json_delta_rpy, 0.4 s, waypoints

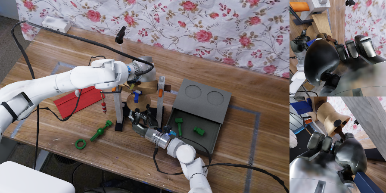R 583 -10 141, 88 45 17, 46 -89 0, 13, tips 4 -160 235, 4 -181 237, 9 -149 145, 31 -152 138, 49 -153 126. L 581 -11 328, 31 42 -86, 83 -56 3, 32, tips -33 151 226, -33 194 224, -17 159 128, 3 162 122, 21 171 111. Camera -113 -283 1311, 53 19 -83, 33 -94 0

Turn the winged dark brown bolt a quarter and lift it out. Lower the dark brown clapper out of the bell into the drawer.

{"right": {"position": {"x": 0.0, "y": 0.5, "z": 0.8}, "rotation": {"roll": 0.1, "pitch": -0.1, "yaw": 0.1}, "grip": 0.04}, "left": {"position": {"x": -1.9, "y": -4.8, "z": 1.0}, "rotation": {"roll": -1.0, "pitch": -0.3, "yaw": 22.4}, "grip": 0.21}}
